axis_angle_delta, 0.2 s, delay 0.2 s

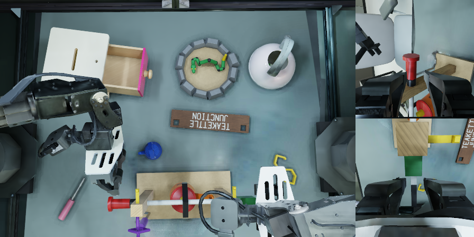R -91 -179 209, 1 1 -100, 100 1 1, 27. L -60 123 199, -76 0 -65, 65 2 -76, 23. Camera 2 -8 858, 12 0 -99, -1 -100 0

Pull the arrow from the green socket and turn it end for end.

right position: -0.1 -0.1 -0.2; rotation: -0.87 -0.47 -0.12 0.4; gripper: 2.8
left position: -0.3 -0.1 0.4; rotation: -0.47 0.85 0.23 0.9; gripper: 2.4
